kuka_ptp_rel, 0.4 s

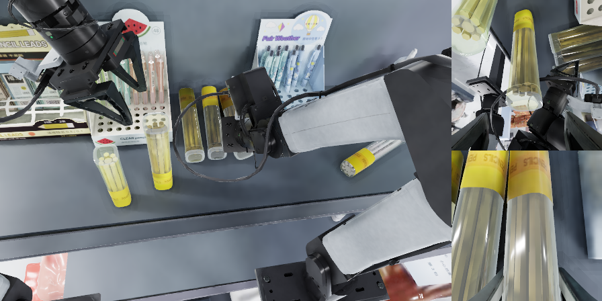R joints 20 84 28 3 10 16, 314 -146 19, 63 4 -78, 2 -100 -3, 40. L joints -24 94 94 -88 27 -95, 238 44 214, -15 -43 -89, 95 -32 0, 63. Camera -85 -10 546, 55 -16 -82, -17 -98 8

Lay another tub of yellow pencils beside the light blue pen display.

R: PTP_REL {A1 -0.19, A2 0.08, A3 0.06, A4 0.06, A5 -0.38, A6 -0.28}
R: GRIP(0.0)
L: PTP_REL {A1 0.02, A2 -0.27, A3 -0.16, A4 -0.03, A5 0.20, A6 0.00}
L: GRIP(63.2)
